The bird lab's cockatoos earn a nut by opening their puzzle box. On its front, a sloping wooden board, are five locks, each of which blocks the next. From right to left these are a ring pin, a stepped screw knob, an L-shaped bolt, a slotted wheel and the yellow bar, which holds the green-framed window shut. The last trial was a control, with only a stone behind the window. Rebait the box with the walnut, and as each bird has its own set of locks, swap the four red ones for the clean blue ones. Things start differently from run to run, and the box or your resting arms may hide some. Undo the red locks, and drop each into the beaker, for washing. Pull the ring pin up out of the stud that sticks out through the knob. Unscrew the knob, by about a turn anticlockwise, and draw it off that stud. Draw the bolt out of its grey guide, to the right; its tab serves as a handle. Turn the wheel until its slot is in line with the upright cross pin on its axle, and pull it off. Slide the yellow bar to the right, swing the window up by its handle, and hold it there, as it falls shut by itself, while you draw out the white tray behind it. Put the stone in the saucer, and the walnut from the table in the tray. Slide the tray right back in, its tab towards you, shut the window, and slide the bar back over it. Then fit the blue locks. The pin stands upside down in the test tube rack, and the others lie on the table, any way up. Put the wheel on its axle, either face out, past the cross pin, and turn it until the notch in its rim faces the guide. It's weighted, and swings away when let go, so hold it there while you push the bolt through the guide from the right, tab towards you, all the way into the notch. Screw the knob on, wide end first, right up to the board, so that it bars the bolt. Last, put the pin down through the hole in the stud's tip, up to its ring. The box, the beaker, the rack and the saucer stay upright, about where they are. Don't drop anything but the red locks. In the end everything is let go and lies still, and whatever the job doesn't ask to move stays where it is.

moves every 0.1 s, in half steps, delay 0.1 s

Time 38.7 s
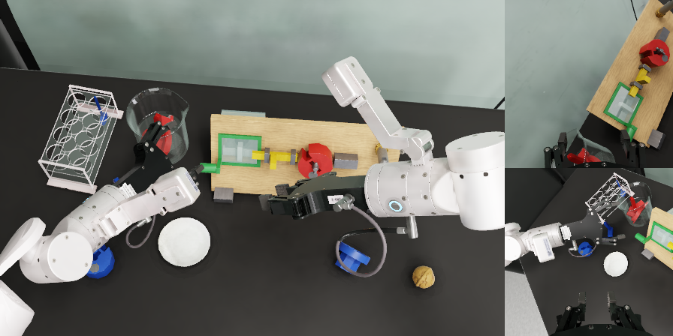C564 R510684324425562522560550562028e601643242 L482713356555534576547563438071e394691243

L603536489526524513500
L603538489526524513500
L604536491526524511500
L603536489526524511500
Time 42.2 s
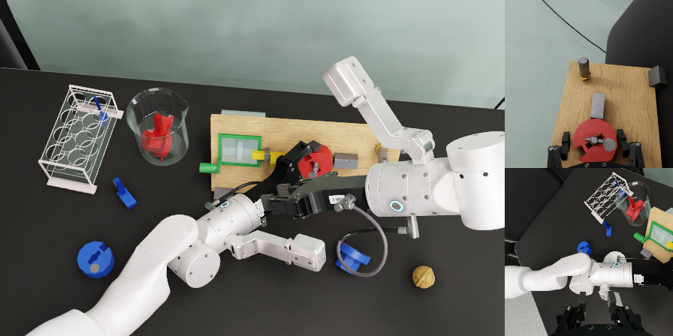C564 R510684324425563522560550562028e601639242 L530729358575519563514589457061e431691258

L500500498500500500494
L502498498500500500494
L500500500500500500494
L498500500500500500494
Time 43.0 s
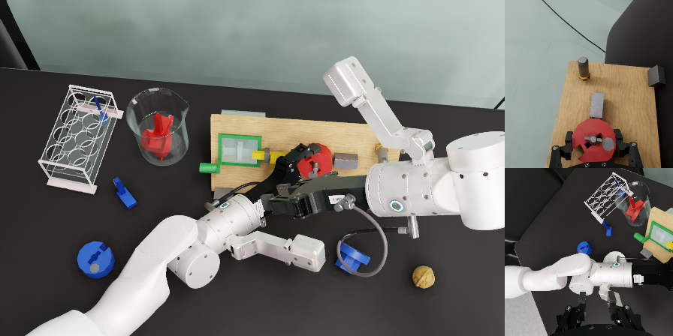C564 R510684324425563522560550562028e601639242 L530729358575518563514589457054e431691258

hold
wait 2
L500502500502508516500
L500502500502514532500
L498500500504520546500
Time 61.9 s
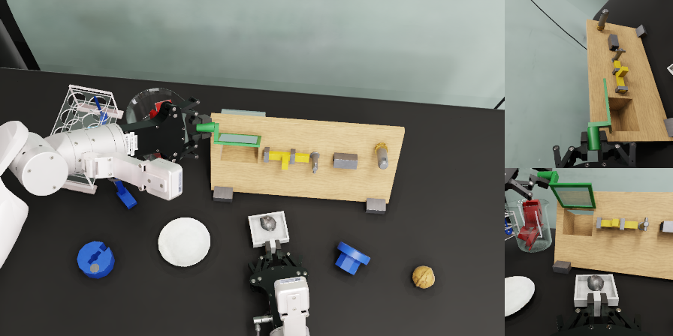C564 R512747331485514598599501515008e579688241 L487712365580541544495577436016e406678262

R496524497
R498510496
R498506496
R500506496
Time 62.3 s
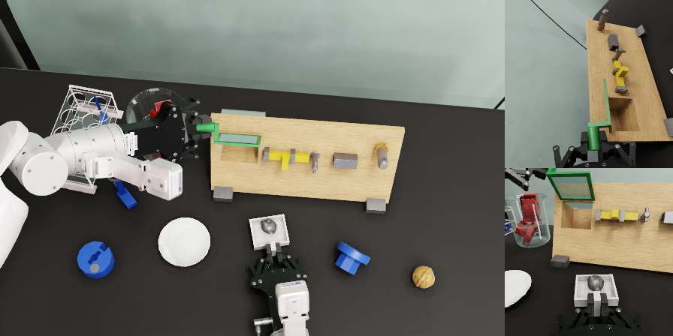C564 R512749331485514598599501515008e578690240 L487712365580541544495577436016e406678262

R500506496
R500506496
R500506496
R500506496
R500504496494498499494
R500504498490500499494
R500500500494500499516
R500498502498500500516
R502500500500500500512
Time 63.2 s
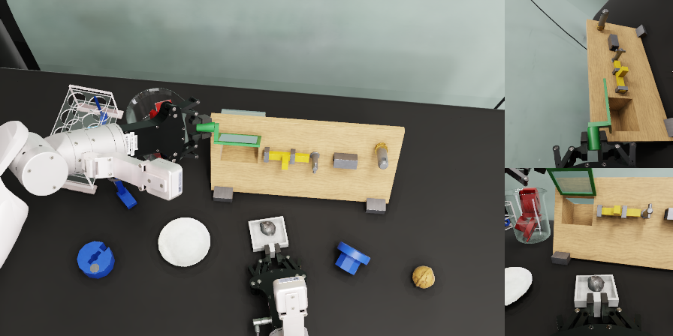C564 R511750331485518597599501515014e579689241 L487712365580541544495577436016e406678262

hold
hold
hold
hold
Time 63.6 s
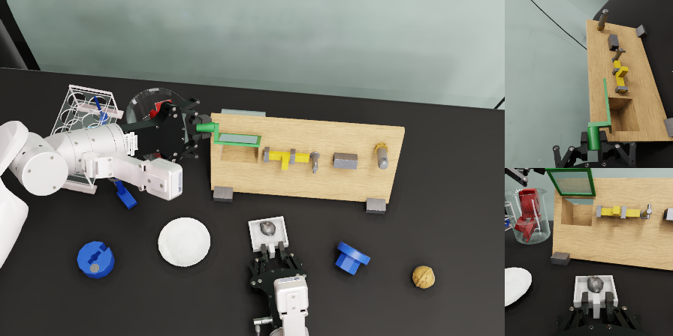C564 R512750331485518597599501515021e579689240 L487712365580541544495577436016e406678262

R503494473496500500512
R508488447494498501512
R503478455470494500508
R501474476446492501500
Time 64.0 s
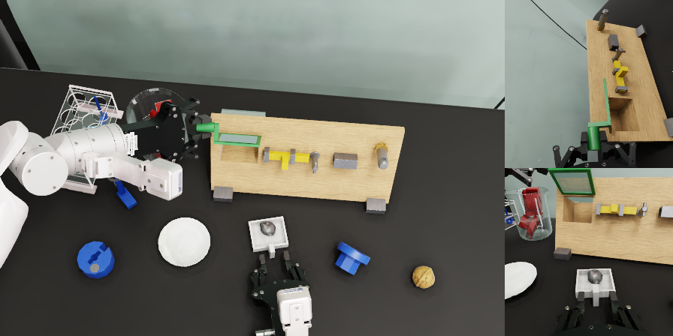C564 R513749324484525595599502516031e584686240 L487712365580541544495577436016e406678262

R494448503440490503500
R495448511438488504500
R496454531440488503500e517438520
R502460548440490503500e488452534
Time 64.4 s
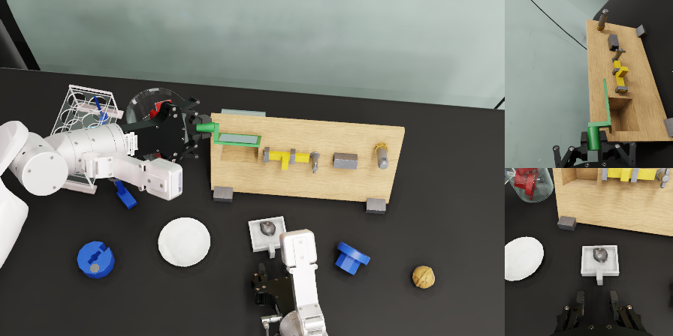C564 R512746321478567571597511520032e592671243 L487712365580541544495577436016e406678262

R504474566438492504500
R502478578440492501500
R503482574452494500500
R502486562462498501500
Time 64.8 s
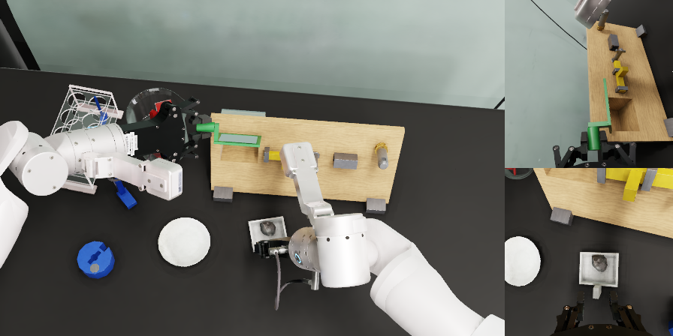C564 R513743331472591532595522520032e584663253 L487712365580541544495577436016e406678262

R502494534480500500500
R500496518
hold
hold
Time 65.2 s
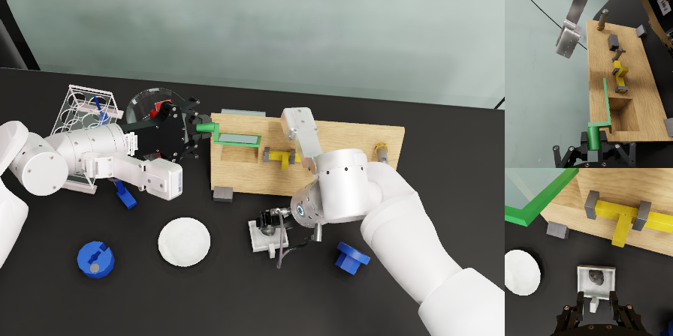C564 R513741337472594520595525518032e573660259 L487712365580541544495577436016e406678262

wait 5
R498500498509496489500
R494502497518492480500
R489502493521488477500
R493504493521488475500
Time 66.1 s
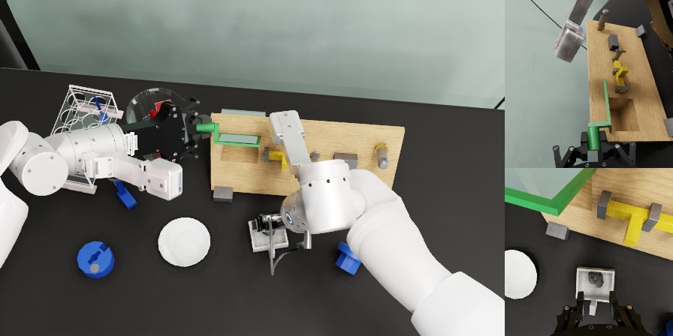C564 R512742337482594528596511524032e572659259 L487712365580541544495577436016e406678262

R493504495519490475500
R491504493519490475500
R489502493521488475500
R487502492521488475500
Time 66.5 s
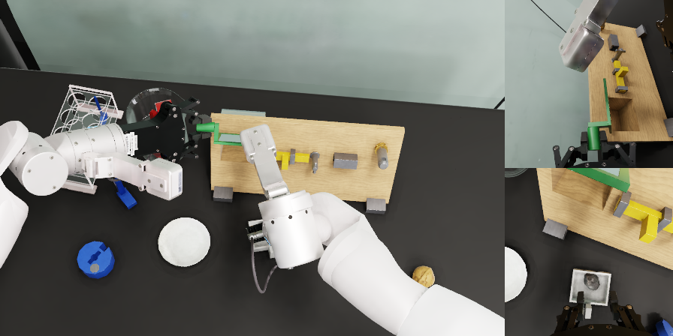C564 R512742337495592540595492530032e571659259 L487712365580541544495577436016e406678262

R490516499516490480500
R491528507510492485500
R497524506505496491500
R499520506
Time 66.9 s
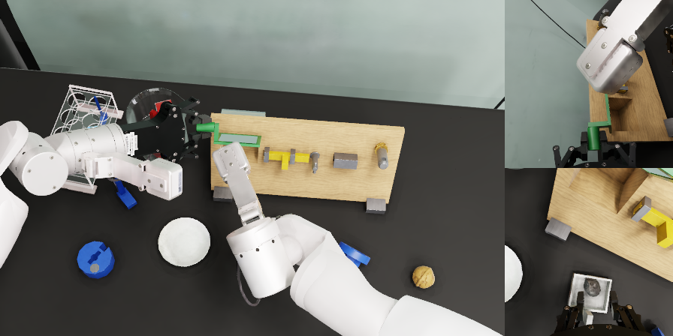C564 R510745338504587550591476534032e568661260 L487712365580541544495577436016e406678262

R501518508
R503518508
R500512504
R500512504
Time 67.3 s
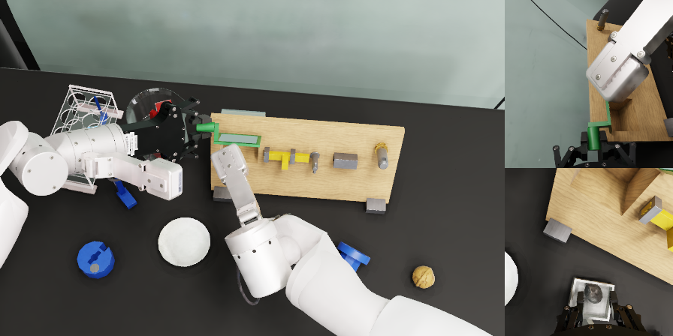C564 R510748339505587550590475535032e566662260 L487712365580541544495577436016e406678262

R499512506
R501514506
R501514506
R500510504
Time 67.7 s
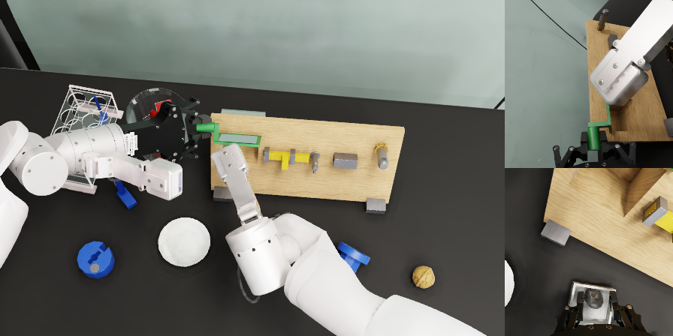C564 R511751341505587550590475535032e564663261 L487712365580541544495577436016e406678262

R500504502500502500494
R500502500500502500494
R500502498500500500488
R498502498500500502488
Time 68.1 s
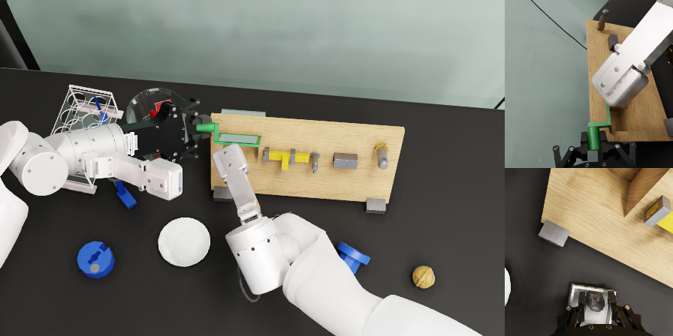C564 R511751341505586550590475534025e564663261 L487712365580541544495577436016e406678262

R500500498500500502488
R502500500500500500488
R502500500500500500494
R502500500500500500494
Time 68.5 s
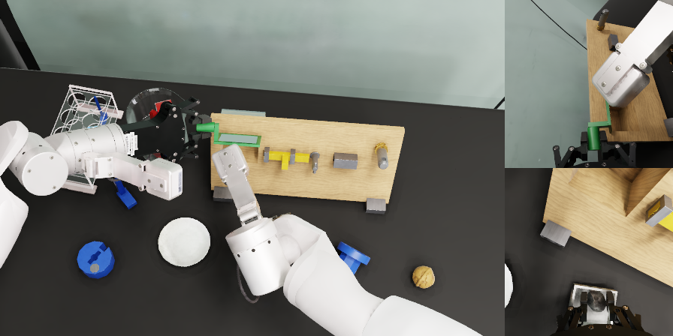C564 R510751341504586550591475535024e564663261 L487712365580541544495577436016e406678262

R500500500500500500494
R500500500500500500504
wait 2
R496470500500502502500
R494438499503504506500
R459444497513516527500
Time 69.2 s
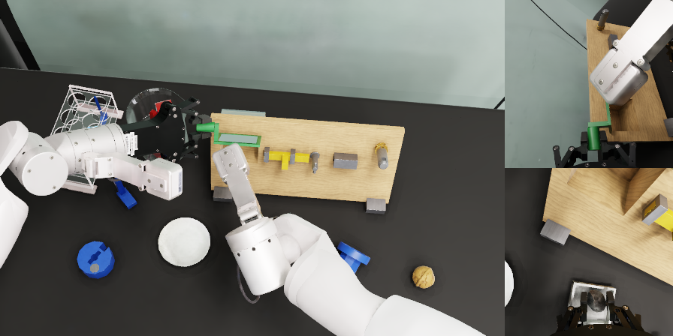C564 R510748340504587550591476534024e565663260 L487712365580541544495577436016e406678262

R428470491520528546500
R402498474520520550500
R394502471526508545500
R391504467525480525500e492550483
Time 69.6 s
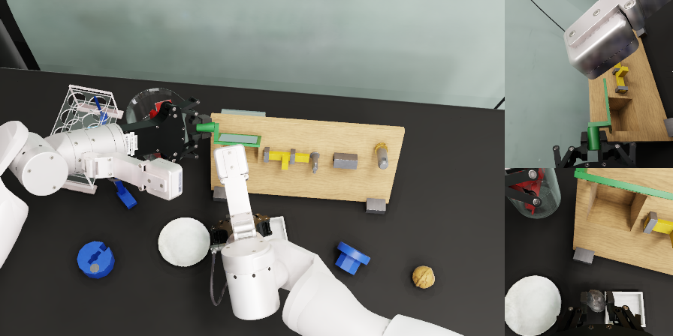C564 R496742339488576564598500518024e569668258 L487712365580541544495577436016e406678262

R393506467525460505500e483532492
R421516477518466498500
R450530484510478499500
R481540494504490498500
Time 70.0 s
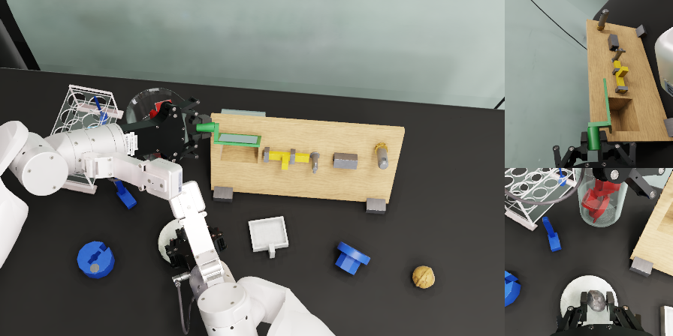C564 R478743335470565570592501538024e566674256 L487712365580541544495577436016e406678262

R494544497
R498526498
R498510498
R496498500
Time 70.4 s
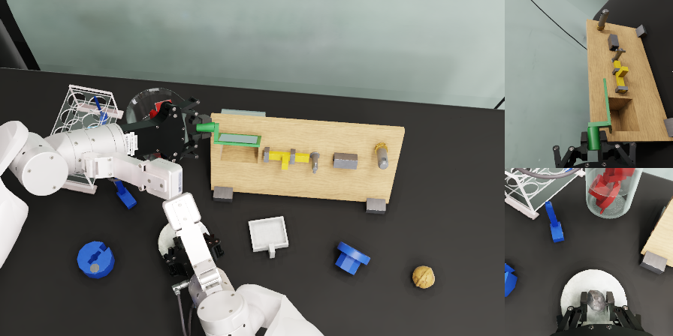C564 R477750334469565570591500541024e564676256 L487712365580541544495577436016e406678262

R496498498
R496498498
R496498498
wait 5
R500500500500500500514
R500500502500500500513
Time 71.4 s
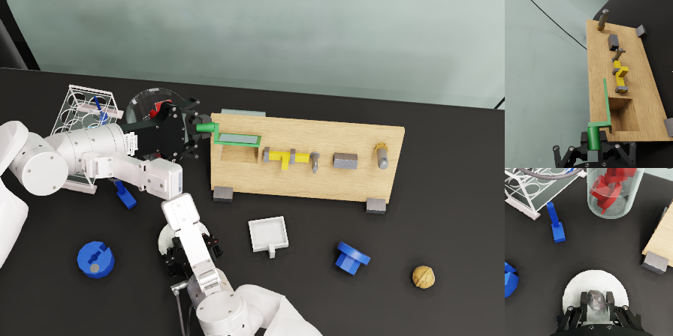C564 R476750334468564570591500541025e564676256 L487712365580541544495577436016e406678262

R500500502500500500509
hold
hold
hold
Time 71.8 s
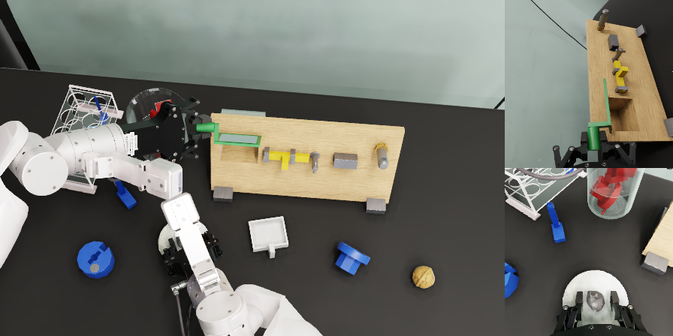C564 R476750334468564570591500541035e564676255 L487712365580541544495577436016e406678262

hold
R510482481
R519466461
R549466456496502500522
R574474459490506499522
R599480466485508496515
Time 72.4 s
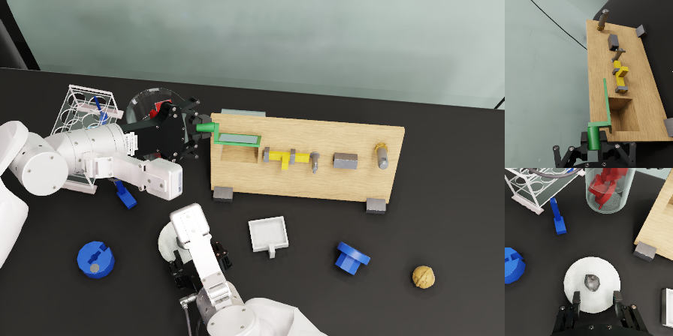C564 R482745327469566569591501540048e573673254 L487712365580541544495577436016e406678262

R607482467485508496500
R613482470485510496500e585482455
R611484466483510496500e581484450
R611486468483510496500
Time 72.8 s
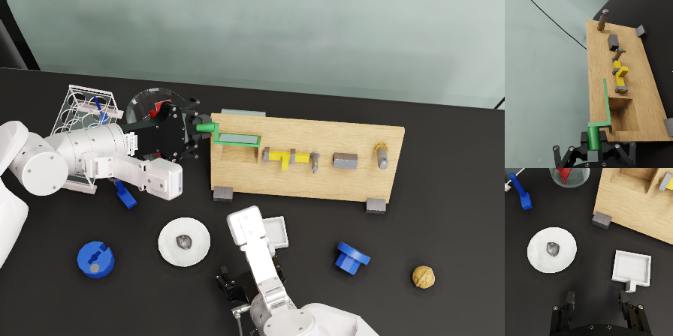C564 R506741319476575561594502534057e591668246 L487712365580541544495577436016e406678262

R613488470485510496500
R615488482485510496500
R617492486483510494500
R619494498485510494500
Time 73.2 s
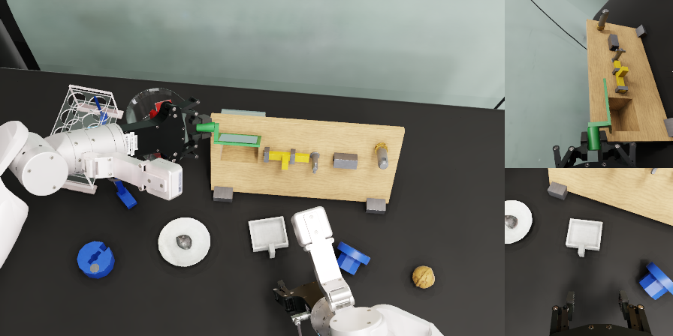C564 R526740314482582554596502529057e602663237 L487712365580541544495577436016e406678262

R617498504485510496500e537482455
R620502510483512496500e529488460
R620504510483512496500
R620504510483512494500
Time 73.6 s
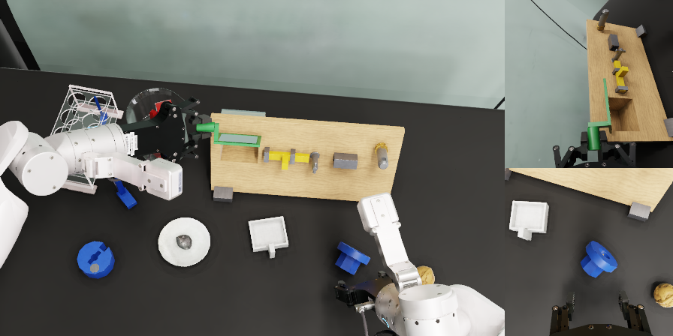C564 R548741314487589544597502523057e609659230 L487712365580541544495577436016e406678262

R620504511485512494500
R598502510489510495500
R579502506492508497500
R540502501494504499500
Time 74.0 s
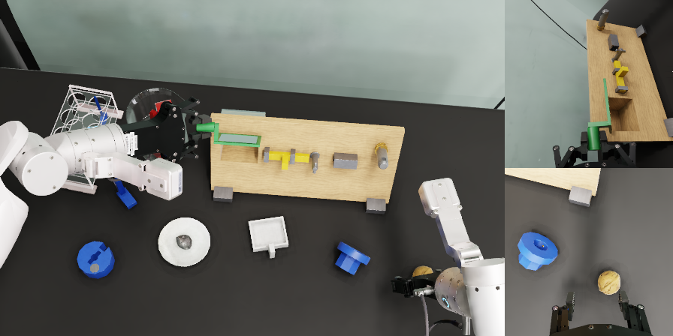C564 R569742315493593536599501517057e612656226 L487712365580541544495577436016e406678262

R518500502
hold
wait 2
R500518504
R499530510
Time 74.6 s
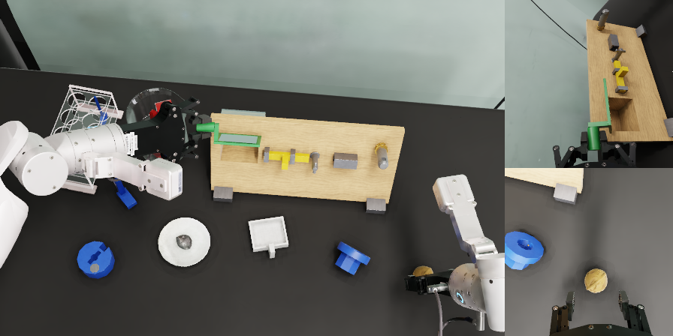C564 R573742316494594534599501516057e612655226 L487712365580541544495577436016e406678262

R497534508
R497528506
R499524506
R500520504
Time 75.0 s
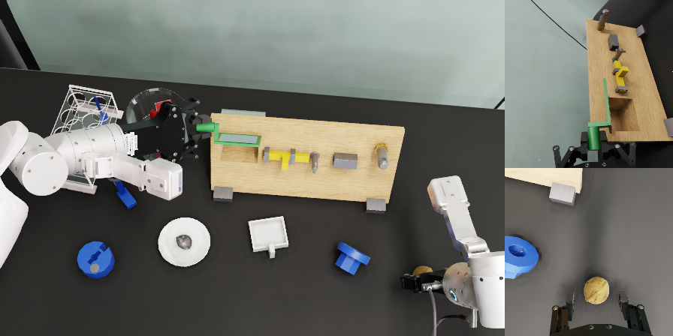C564 R572748318494594534599501516057e610657229 L487712365580541544495577436016e406678262

R500512502
R498510502
R498514504
R498516504
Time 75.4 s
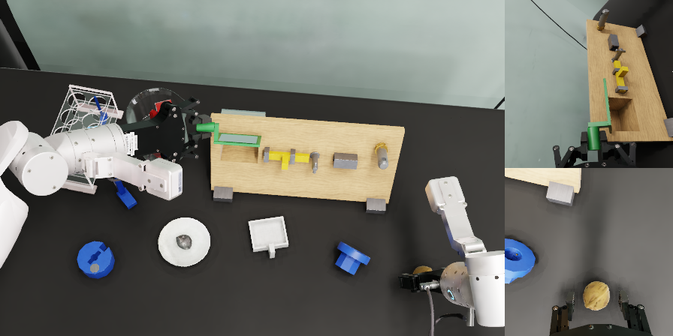C564 R572750319494594534599501516057e609658230 L487712365580541544495577436016e406678262

R500516502
R498510502500500500494
R500504500500500500494
R500502500500500500488
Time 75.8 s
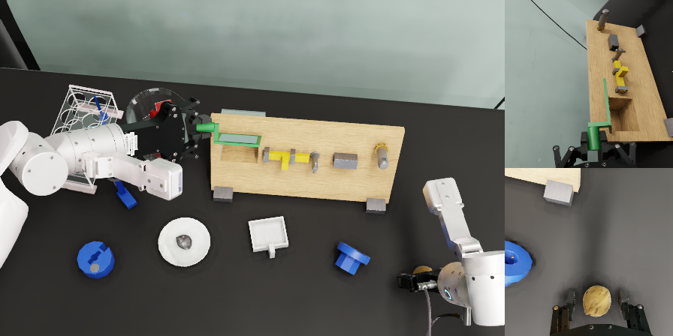C564 R572752319494594534599501516054e608659231 L487712365580541544495577436016e406678262

R500502500500500500488
R500500500500500500488
R500500500500500500488
R500500500500500500488
